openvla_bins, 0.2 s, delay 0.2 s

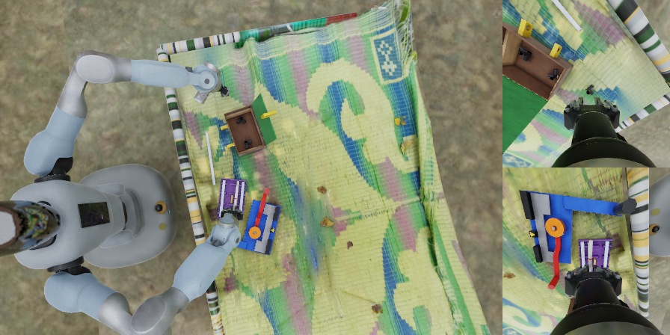R -75 175 1344, 5 -23 97, -99 -12 2, 10. L -123 -355 1378, 17 -11 98, -81 -58 7, 35. Camera 1429, 0 -9 -100

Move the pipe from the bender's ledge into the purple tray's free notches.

123 125 131 129 129 126 0 128 128 128 128 128 128 85
